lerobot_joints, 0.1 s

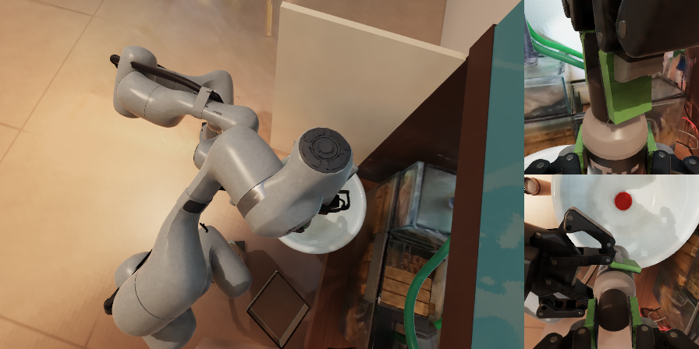R joints 37 -38 -4 -99 -7 64 -51, 247 -191 639, 7 -3 -100, 99 -14 7, 31. L joints 0 -57 -50 -144 38 186 -77, 262 -203 573, 84 -54 -9, -54 -84 0, 49. Camera 137 -314 1310, 1 30 -95, 100 -5 0
{"right_j1.pos": 36.8, "right_j2.pos": -37.9, "right_j3.pos": -3.9, "right_j4.pos": -99.2, "right_j5.pos": -6.7, "right_j6.pos": 63.6, "right_j7.pos": -50.7, "right_grip.pos": 35, "left_j1.pos": -0.3, "left_j2.pos": -57.1, "left_j3.pos": -50.0, "left_j4.pos": -143.8, "left_j5.pos": 38.1, "left_j6.pos": 185.8, "left_j7.pos": -77.4, "left_grip.pos": 56}

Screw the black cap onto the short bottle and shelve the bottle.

{"right_j1.pos": 35.4, "right_j2.pos": -39.8, "right_j3.pos": -3.0, "right_j4.pos": -103.4, "right_j5.pos": -7.1, "right_j6.pos": 65.7, "right_j7.pos": -45.8, "right_grip.pos": 0, "left_j1.pos": -0.2, "left_j2.pos": -56.8, "left_j3.pos": -50.0, "left_j4.pos": -143.5, "left_j5.pos": 38.2, "left_j6.pos": 186.0, "left_j7.pos": -77.2, "left_grip.pos": 11}
